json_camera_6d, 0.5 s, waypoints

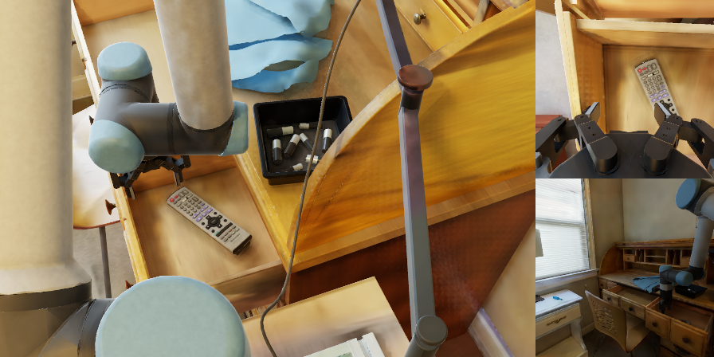R -206 14 1130, 2 65 76, 93 -29 22, 75. Camera 854, 0 -61 -79
{"arm": {"position": [-0.206, 0.014, 1.130], "rotation": [-0.359, -0.707, 0.609, 0.933, -0.287, 0.216], "gripper": 0.075}}

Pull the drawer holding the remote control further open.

{"arm": {"position": [-0.211, 0.016, 1.127], "rotation": [-0.374, -0.703, 0.605, 0.927, -0.298, 0.227], "gripper": 0.075}}
